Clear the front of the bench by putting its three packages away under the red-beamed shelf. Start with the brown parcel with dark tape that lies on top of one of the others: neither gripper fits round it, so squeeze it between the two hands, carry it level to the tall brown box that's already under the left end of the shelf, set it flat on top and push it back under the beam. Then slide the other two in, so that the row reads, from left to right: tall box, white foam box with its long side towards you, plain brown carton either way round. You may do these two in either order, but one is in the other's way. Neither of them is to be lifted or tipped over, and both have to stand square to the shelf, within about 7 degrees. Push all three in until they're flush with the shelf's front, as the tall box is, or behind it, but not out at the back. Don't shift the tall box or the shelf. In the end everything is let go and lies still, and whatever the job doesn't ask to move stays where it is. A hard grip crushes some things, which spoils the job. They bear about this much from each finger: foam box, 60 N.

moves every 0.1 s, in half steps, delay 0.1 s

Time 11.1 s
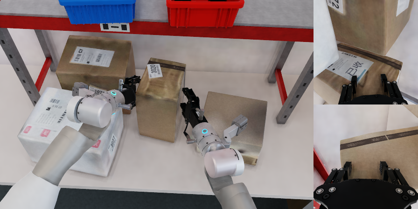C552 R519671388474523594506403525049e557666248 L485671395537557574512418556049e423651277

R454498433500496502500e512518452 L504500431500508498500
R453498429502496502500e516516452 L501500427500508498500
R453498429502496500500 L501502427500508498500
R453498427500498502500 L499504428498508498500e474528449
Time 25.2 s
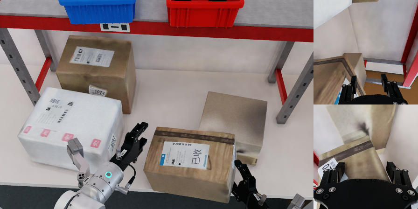C552 R553696341468523592510404528072e586661203 L491666353546525585507403524049e411667237

R514526496 L508558497
R514526496 L508560497
R514524496 L508560497
R511522495 L508558497
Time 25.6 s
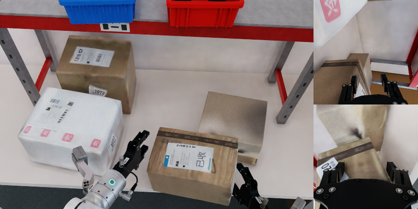C552 R555700340468524592510404528072e586661203 L491676353546525585507403524049e412668234

R512522497500500496500 L508552497
R512522497499500494500 L506548497
R516512496493500477500 L507544495
R517502494487500459500 L505544495
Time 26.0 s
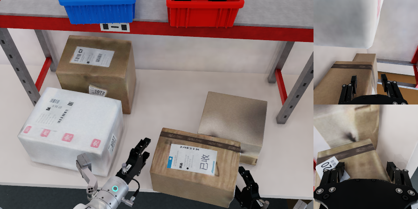C552 R558705339470528591502405530072e587661203 L492686353546525585507403525049e413668233

R517492492493500475500 L508540497
R519500488497498494500 L506536497
R522504481500502504500 L508530497
R524500479503508508500 L506528497e515504492
